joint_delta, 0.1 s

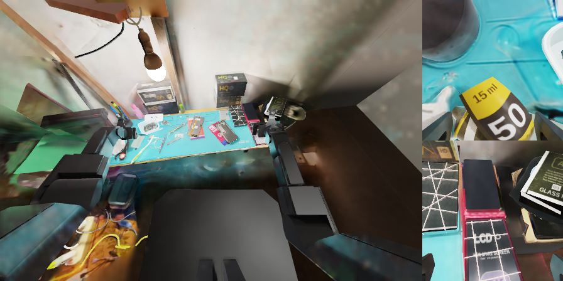R joints -6 8 1 -85 -1 -1 34, 613 -262 122, 85 -8 -53, -1 -99 12, 99. L joints 25 -32 -5 42 21 -12 -39, 611 516 32, 49 16 -85, 11 -99 -12, 70. Torso joints 260. Base. Camera 220 25 634, 50 0 -87, -1 -100 0

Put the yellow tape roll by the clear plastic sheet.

L502500500499500499500512 B500500500
